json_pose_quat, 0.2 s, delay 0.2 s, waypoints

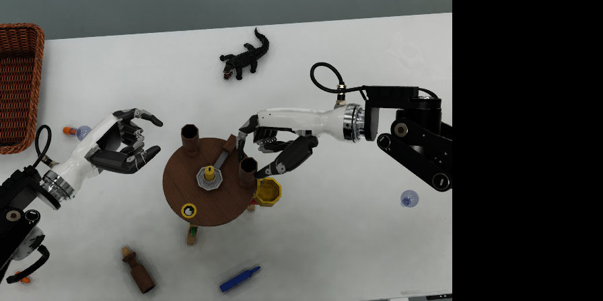R 363 -46 211, -61 78 -12, 79 61 -3, 25, tips -66 117 168, -74 167 184, -68 118 134, -87 121 123, -107 124 112. L 425 90 206, -5 -96 27, 99 -9 -14, 38, tips 29 112 189, 31 184 200, 38 127 148, 59 132 142, 80 136 135. Camera 102 10 931, 37 -3 -93, -9 -100 0
{"right": {"position": [0.363, -0.046, 0.211], "rotation": [0.600, -0.340, -0.667, -0.283], "gripper": 0.025, "thumb": [-0.066, 0.117, 0.168], "index": [-0.074, 0.167, 0.184], "middle": [-0.068, 0.118, 0.134], "ring": [-0.087, 0.121, 0.123], "little": [-0.107, 0.124, 0.112]}, "left": {"position": [0.425, 0.090, 0.206], "rotation": [0.504, 0.406, 0.449, -0.616], "gripper": 0.038, "thumb": [0.029, 0.112, 0.189], "index": [0.031, 0.184, 0.200], "middle": [0.038, 0.127, 0.148], "ring": [0.059, 0.132, 0.142], "little": [0.080, 0.136, 0.135]}}

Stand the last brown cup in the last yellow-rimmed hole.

{"right": {"position": [0.364, -0.052, 0.214], "rotation": [0.602, -0.340, -0.663, -0.287], "gripper": 0.043, "thumb": [-0.066, 0.115, 0.168], "index": [-0.074, 0.175, 0.184]}, "left": {"position": [0.412, 0.130, 0.204], "rotation": [0.560, 0.168, 0.413, -0.698], "gripper": 0.043, "thumb": [0.029, 0.113, 0.189], "little": [0.080, 0.135, 0.135]}}
